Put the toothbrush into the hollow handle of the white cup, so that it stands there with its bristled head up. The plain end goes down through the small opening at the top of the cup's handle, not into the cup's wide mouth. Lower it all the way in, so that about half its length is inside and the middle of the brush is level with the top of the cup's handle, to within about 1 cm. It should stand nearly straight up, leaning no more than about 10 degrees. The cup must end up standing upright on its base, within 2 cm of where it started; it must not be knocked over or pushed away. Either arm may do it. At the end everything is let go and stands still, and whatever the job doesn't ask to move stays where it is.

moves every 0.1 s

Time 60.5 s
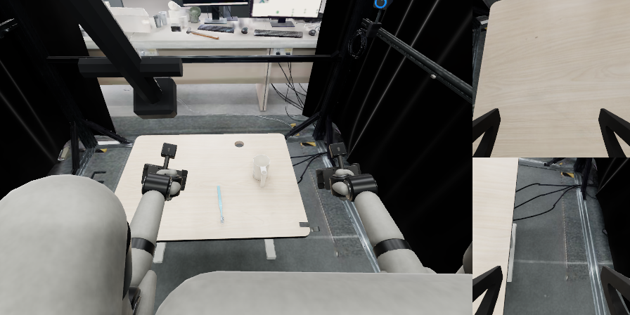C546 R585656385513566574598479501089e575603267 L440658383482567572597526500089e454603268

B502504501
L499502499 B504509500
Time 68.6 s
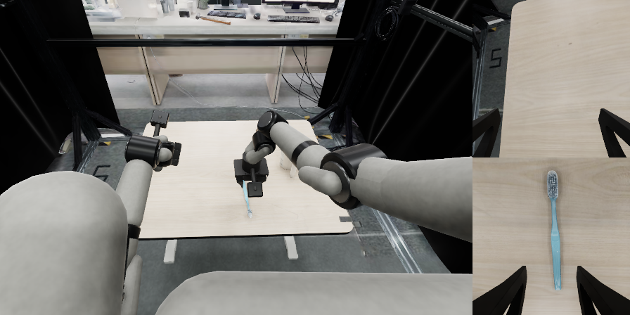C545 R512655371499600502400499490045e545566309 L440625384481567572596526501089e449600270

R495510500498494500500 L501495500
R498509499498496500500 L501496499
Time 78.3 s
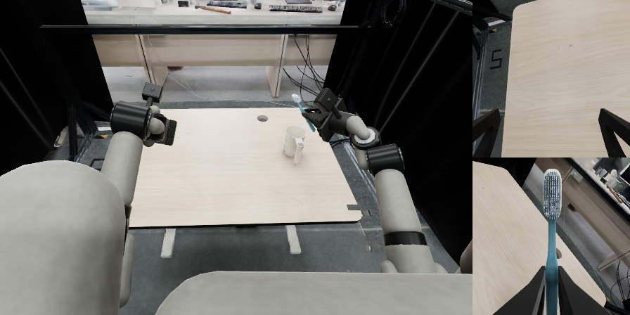C546 R550598393440524576560450563011e574605267 L440608383482567572597526500089e446597274

R508491506495503521490
R506492506495502520490
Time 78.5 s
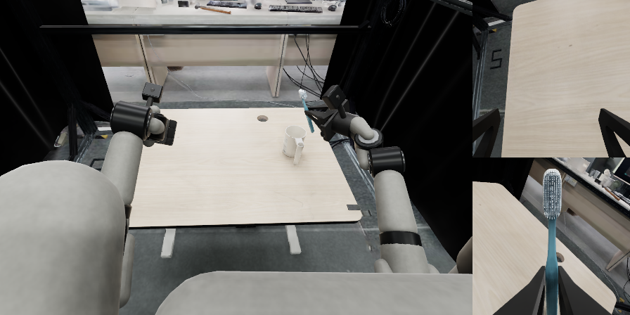C546 R552597394439518577568461563011e571605268 L440608383482567572597526500089e446597274

R505491505495502520490
R503492504495501521490
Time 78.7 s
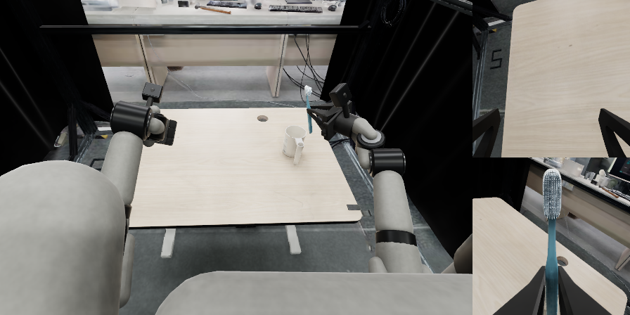C546 R553596395438512578573473563011e568606269 L440608383482567572597526500089e446597274

R503493503495501521490
R501496503495500521490
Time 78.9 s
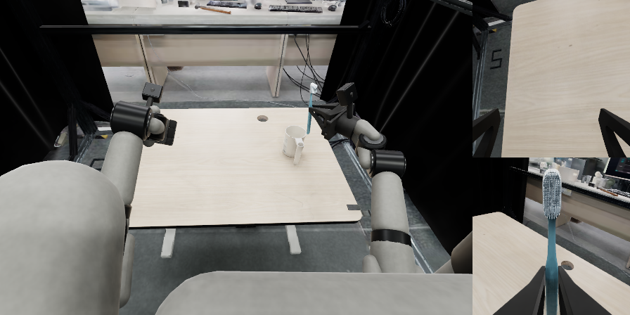C546 R554596395438506578577486562011e565606269 L440608383482567572597526500089e446597274

R499496502495499521490
R498502501497499513490e496499502
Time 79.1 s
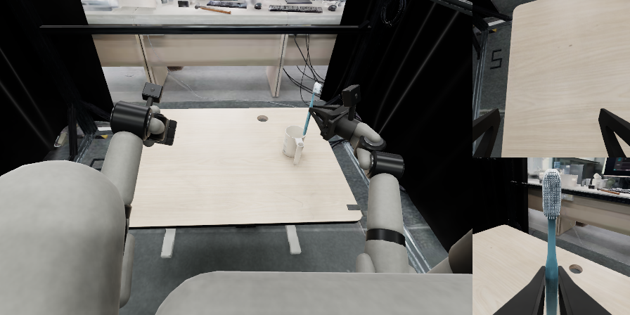C546 R555596396438501578578498563011e563606270 L440608383482567572597526500089e446597274

R497505501500499504490e501499500
R499506501
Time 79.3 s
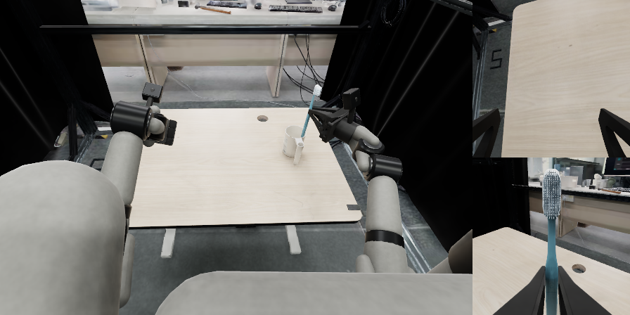C546 R555598396437500578578500563011e563606270 L440608383482567572597526500089e446597274

R498504501
R498502501
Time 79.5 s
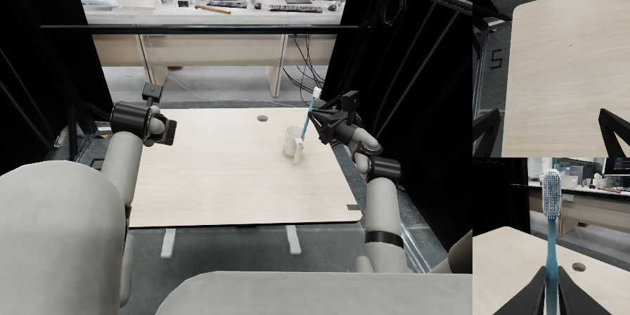C546 R555600396437500578578500563011e563606270 L440608383482567572597526500089e446597274

R498502501
R498500501
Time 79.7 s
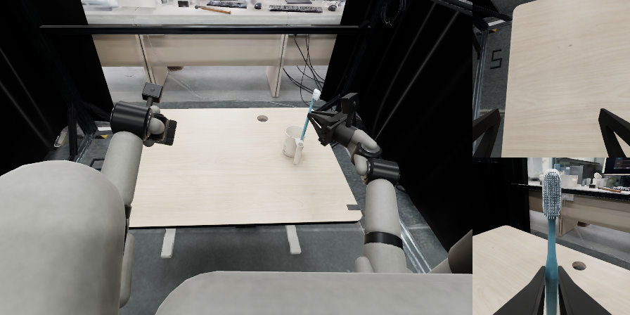C546 R555601395437500578578500563011e563606270 L440608383482567572597526500089e446597274

R498499501
R498500501
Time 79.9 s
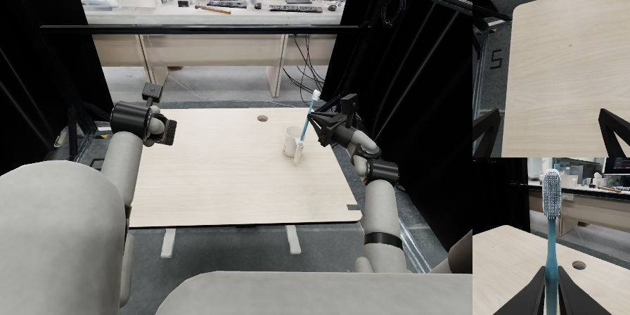C546 R555602395438500578578500562011e562607269 L440608383482567572597526500089e446597274

R498499501
R498497501
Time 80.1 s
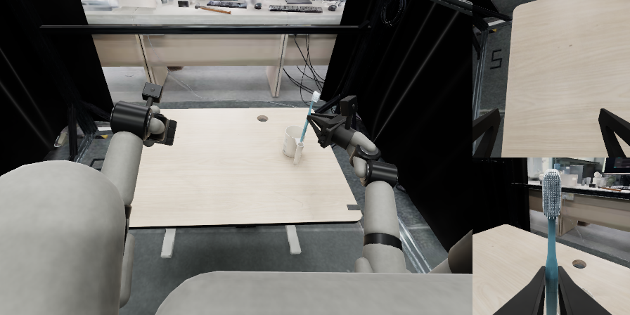C546 R555603395438500578578500562011e562607269 L440608383482567572597526500089e446597274

R498495501
R498494502
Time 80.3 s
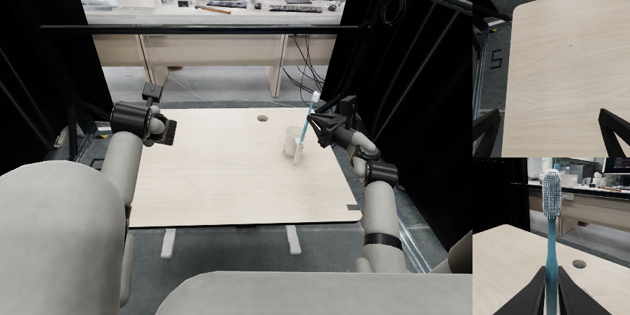C546 R555603395438500578578500562011e562607269 L440608383482567572597526500089e446597274

R498495501
R498497501
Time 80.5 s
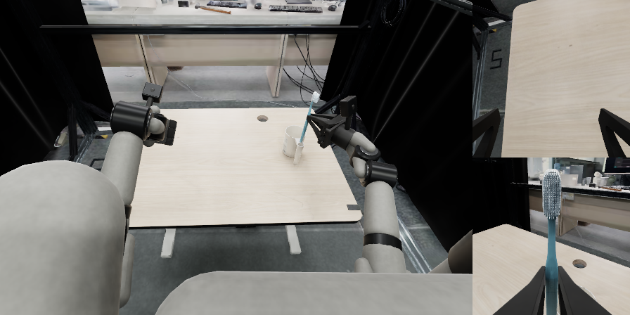C546 R555603395437500578578500563011e562607269 L440608383482567572597526500089e446597274

R499497501
R499497501
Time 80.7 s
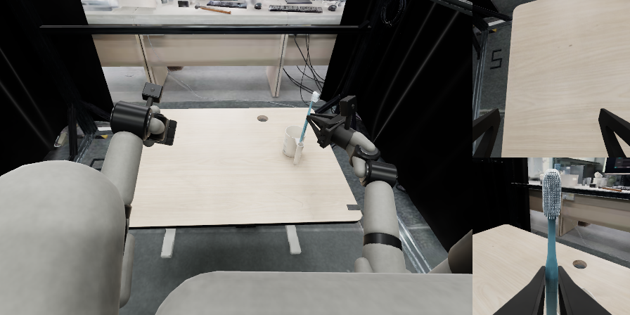C546 R555603396437500578578500563011e562606269 L440608383482567572597526500089e446597274

R500497500
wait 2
R500500498
R500501497
R500503498
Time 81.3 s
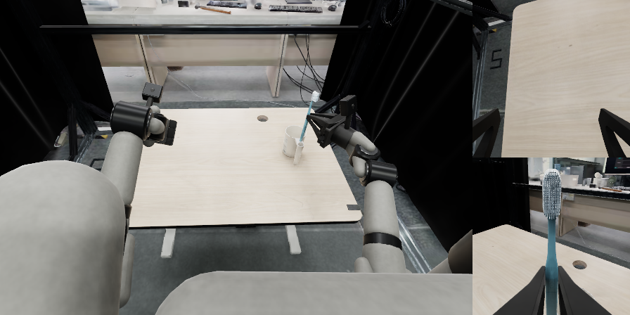C546 R554603396437500578578500563011e562606270 L440608383482567572597526500089e446597274

R500503499
R501504499
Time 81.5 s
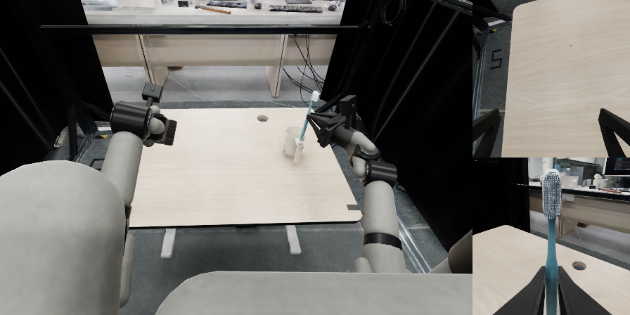C546 R555603396437500578578499563011e562606270 L440608383482567572597526500089e446597274

R501504500
R501503499
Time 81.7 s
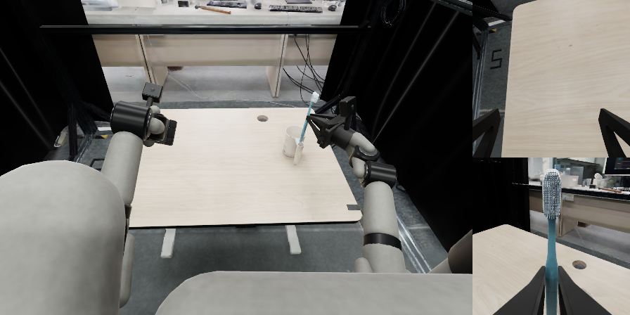C546 R555603396437500578578499563011e562606270 L440608383482567572597526500089e446597274

hold
hold
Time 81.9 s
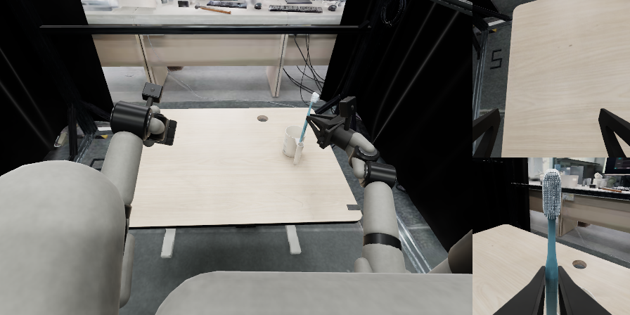C546 R555604396437500578578500563011e562606269 L440608383482567572597526500089e446597274

hold
R501501498
R501502497
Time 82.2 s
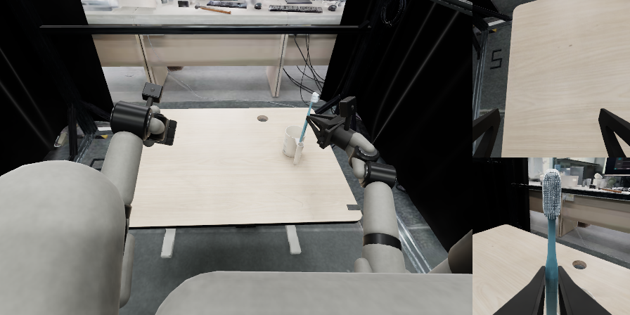C546 R554604395437500578578499563011e562607269 L440608383482567572597526500089e446597274

R501505498
R502507500
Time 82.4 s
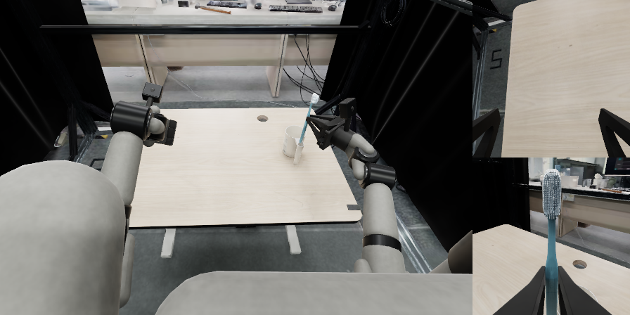C546 R554605395437500578578499563011e562607269 L440608383482567572597526500089e446597274

R502508501
R503507502
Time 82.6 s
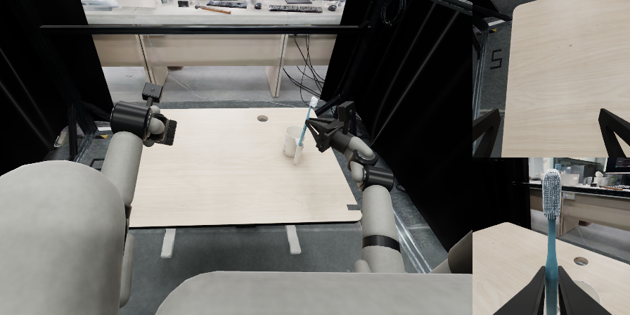C546 R554607395437500578578500563011e562607269 L440608383482567572597526500089e446597274

R503502501
R503499501
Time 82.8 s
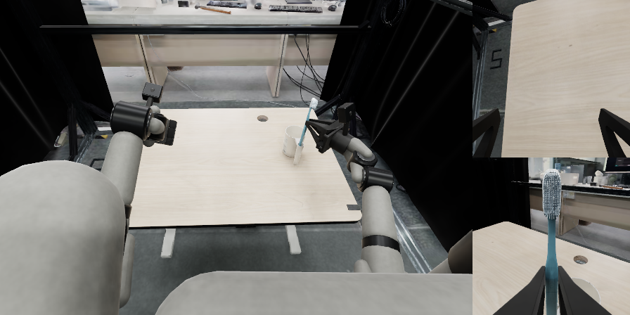C546 R555608395437500578578500563011e563607269 L440608383482567572597526500089e446597274

R502498501
R502498501
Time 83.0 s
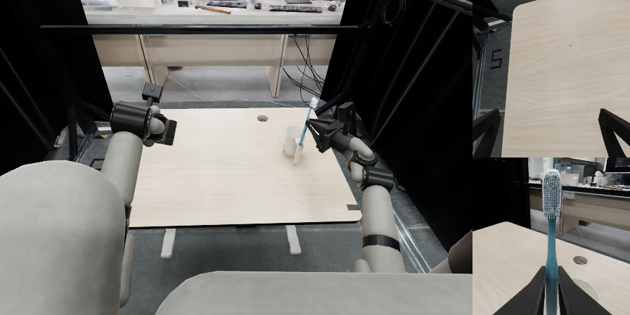C546 R555608395437500578578500563011e563606270 L440608383482567572597526500089e446597274

hold
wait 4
R501505499
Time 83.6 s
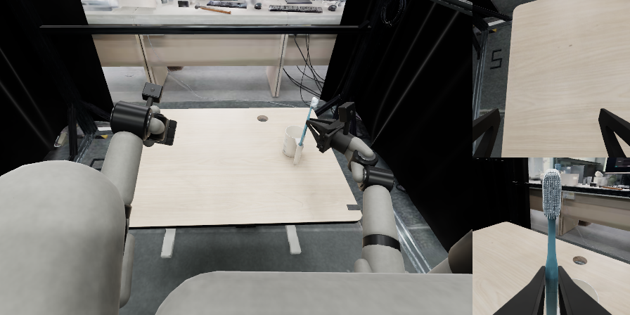C546 R555608395437500578578500563011e563606270 L440608383482567572597526500089e446597274

R501512499
R500522499
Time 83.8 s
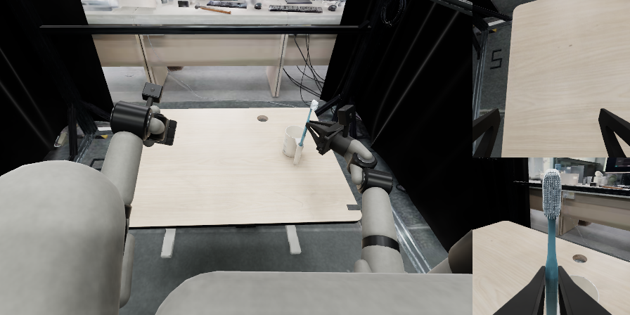C546 R555611395437500578578500563011e563606270 L440608383482567572597526500089e446597274

R499527499
R499517499
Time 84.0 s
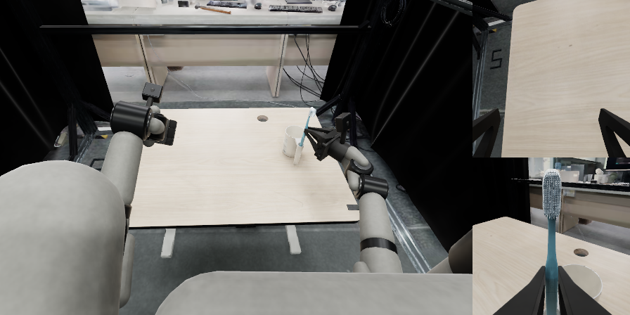C546 R556617395437500578578501563011e563606270 L440608383482567572597526500089e446597274

R499513500
R499513501
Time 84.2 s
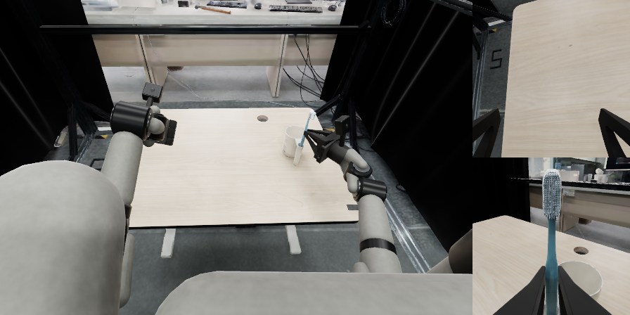C546 R556618395437500578578500563011e563606270 L440608383482567572597526500089e446597274

R499517500
R498513500
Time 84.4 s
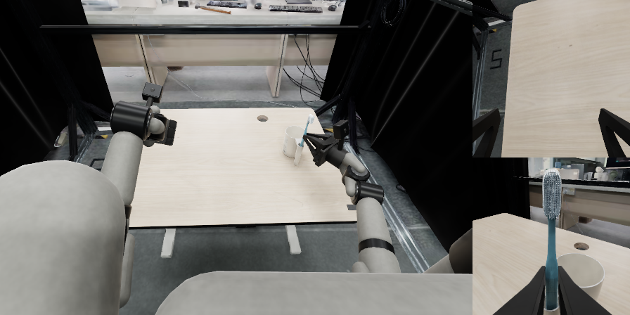C546 R556622395437500578578500563011e563606271 L440608383482567572597526500089e446597274

R498510500
R498507501
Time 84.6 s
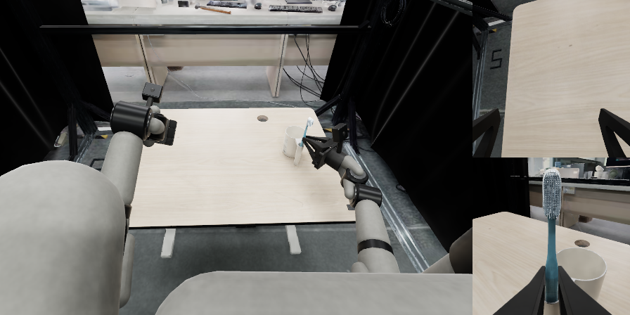C546 R556624395437500578578500563011e563605272 L440608383482567572597526500089e446597274

R498505501
R498506501
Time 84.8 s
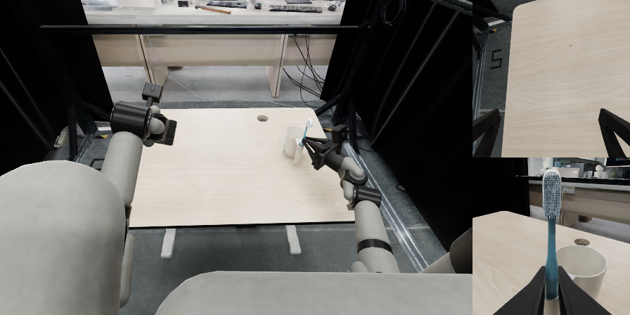C546 R556626395437500578578500563011e563605272 L440608383482567572597526500089e446597274

R498506501
R498507501
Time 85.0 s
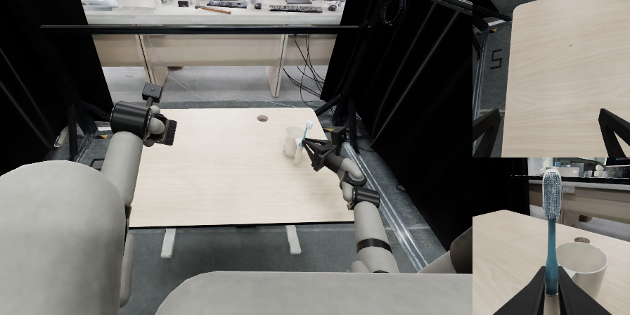C546 R556627395437500578578500563011e563605273 L440608383482567572597526500089e446597274

R498504501
R497501501
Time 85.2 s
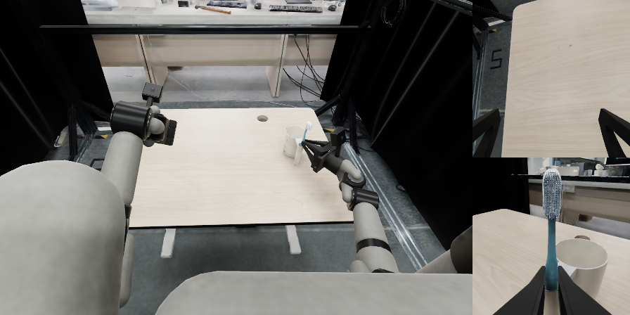C546 R556628395437500578578501563011e563605273 L440608383482567572597526500089e446597274

R497498501
R497499501
R498499500
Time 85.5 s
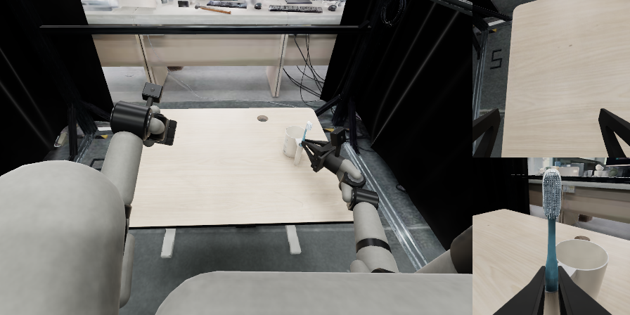C546 R556628395437500578578500563011e563605273 L440608383482567572597526500089e446597274

R498499500
hold
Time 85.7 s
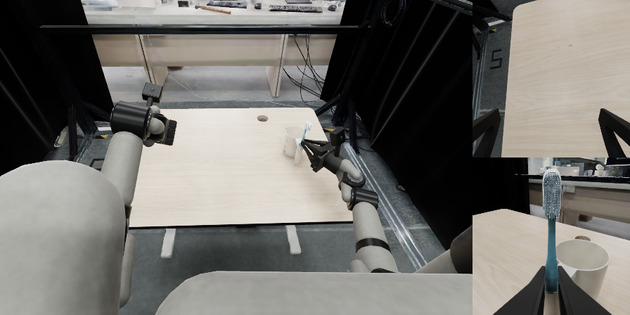C546 R555628395437500578578500563011e563605273 L440608383482567572597526500089e446597274

hold
R499500500499500500526
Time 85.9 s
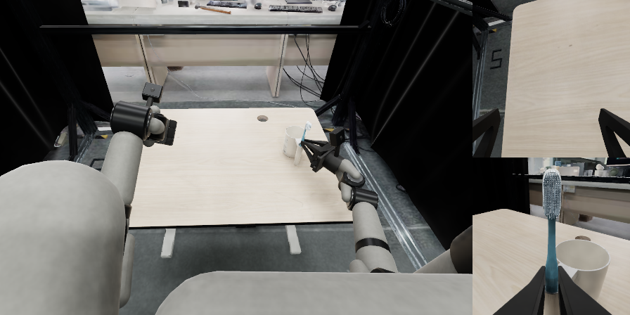C546 R555628395437500578578500563013e563605274 L440608383482567572597526500089e446597274

R500500500499500500526
R500499500500500500521
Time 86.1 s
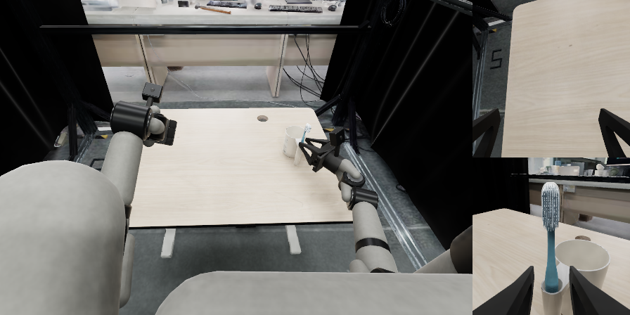C546 R555628395437500578578500563033e563605274 L440608383482567572597526500089e446597274

R500499500500500500505
hold
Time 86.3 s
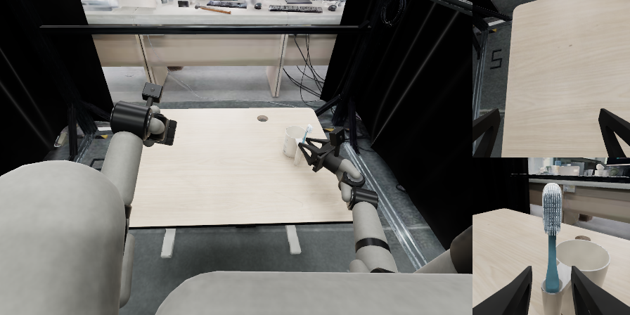C546 R555628395437500578578500563035e563605274 L440608383482567572597526500089e446597274

hold
hold
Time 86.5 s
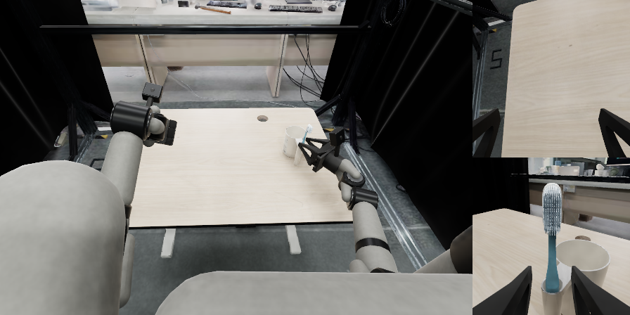C546 R555628395437500578578500563035e563605273 L440608383482567572597526500089e446597274

R507493491
R514488484
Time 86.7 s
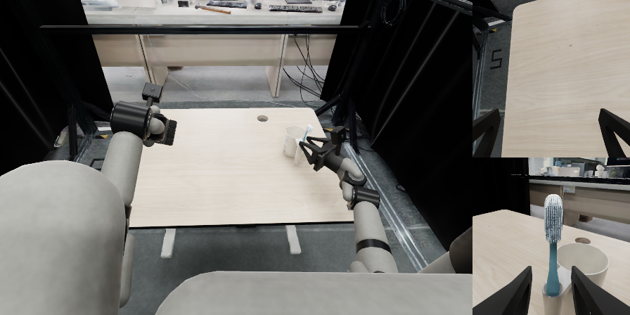C546 R556625394437500577577499563035e563605272 L440608383482567572597526500089e446597274

R513492485
R517486481
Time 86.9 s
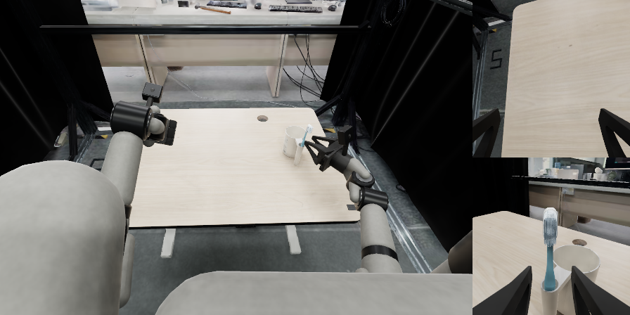C546 R559623391437500578578500563035e563607267 L440608383482567572597526500089e446597274

R518469476
R515475484
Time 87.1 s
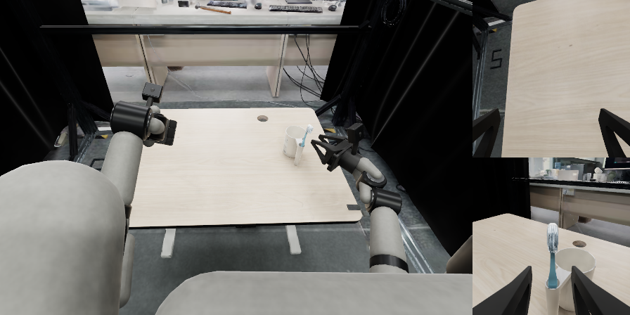C546 R563616386437500578578499563035e564609263 L440608383482567572597526500089e446597274

R506495494
R499504498
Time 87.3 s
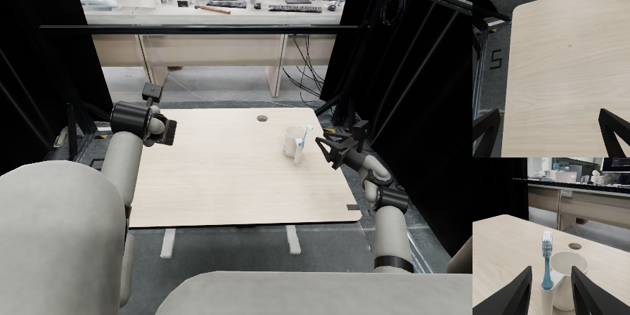C546 R564615386438500578578498562035e565609262 L440608383482567572597526500089e446597274

R498504498
R498504498
R498503499
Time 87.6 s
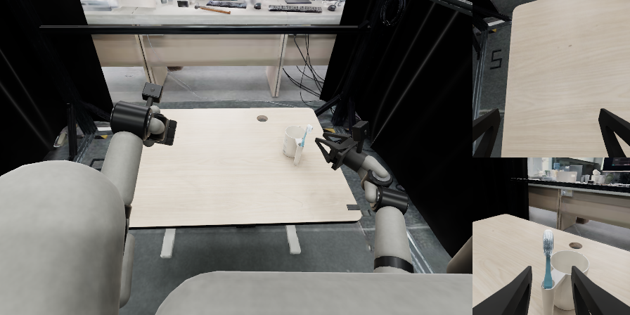C546 R564615386438500578578499562035e564609262 L440608383482567572597526500089e446597274

R499502499
hold
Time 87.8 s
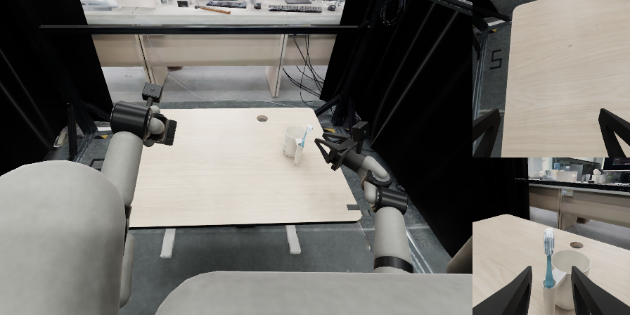C546 R564616386437500578578499563035e564609262 L440608383482567572597526500089e446597274

hold
hold
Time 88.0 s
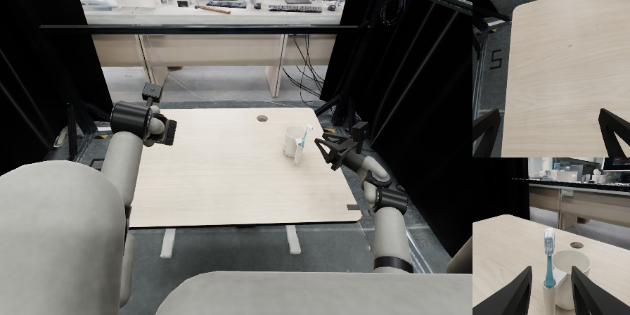C546 R563616386437500578578499563035e564609262 L440608383482567572597526500089e446597274

hold
hold
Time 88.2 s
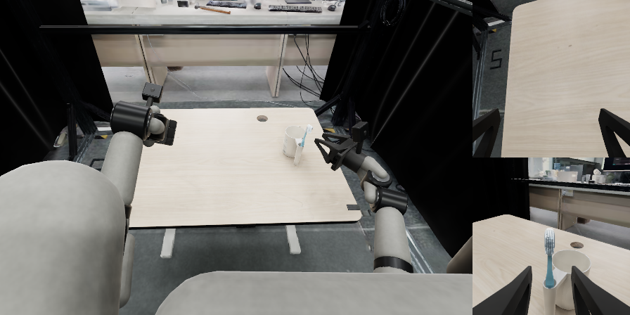C546 R563616386437500578578499563035e564609262 L440608383482567572597526500089e446597274

hold
hold
